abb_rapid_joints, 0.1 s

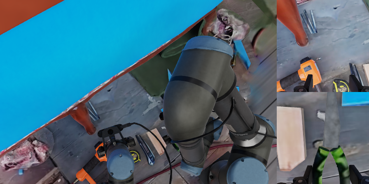R joints -59 -129 -157 10 95 36, 254 -284 62, -12 0 -99, -10 -100 1, 60. L joints -121 -103 -137 -7 97 -14, 364 -34 248, 41 -12 -91, -28 -96 0, 61. Camera 153 0 1268, 30 -21 -93, -57 -82 0
T_ROB_R: MoveAbsJ [-59.4,-128.7,-157.2,9.7,95.3,35.9], vmax, fine, tool0;
T_ROB_R: g_MoveTo 60.3;
T_ROB_L: MoveAbsJ [-120.9,-103.4,-137.4,-6.7,96.6,-14.0], vmax, fine, tool0;
T_ROB_L: g_MoveTo 61.0;

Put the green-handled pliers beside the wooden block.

T_ROB_R: MoveAbsJ [-59.4,-129.1,-157.1,9.9,95.2,35.9], vmax, fine, tool0;
T_ROB_R: g_MoveTo 20.2;
